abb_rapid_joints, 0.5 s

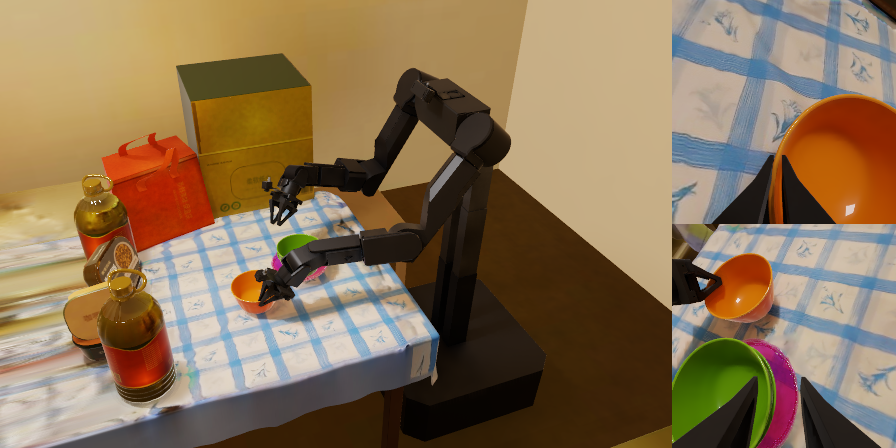R joints -27 5 12 -85 -30 6 67, 549 -80 162, 56 49 -67, 40 -87 -29, 33. L joints 43 -6 -28 46 39 23 -35, 669 177 65, 70 -3 -72, 18 -96 22, 6. Camera 908 1487 1243, -28 -78 -56, -94 34 0
T_ROB_R: MoveAbsJ [-26.9,4.9,11.6,-84.6,-30.5,5.9,67.2], vmax, fine, tool0;
T_ROB_R: g_MoveTo 33.2;
T_ROB_L: MoveAbsJ [43.0,-6.2,-27.8,46.0,39.0,23.2,-35.2], vmax, fine, tool0;
T_ROB_L: g_MoveTo 6.1;

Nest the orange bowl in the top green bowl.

T_ROB_R: MoveAbsJ [-31.3,12.1,8.7,-83.7,-37.6,8.5,70.3], vmax, fine, tool0;
T_ROB_R: g_MoveTo 34.6;
T_ROB_L: MoveAbsJ [42.1,-7.0,-28.4,52.6,38.3,26.8,-40.1], vmax, fine, tool0;
T_ROB_L: g_MoveTo 0.0;
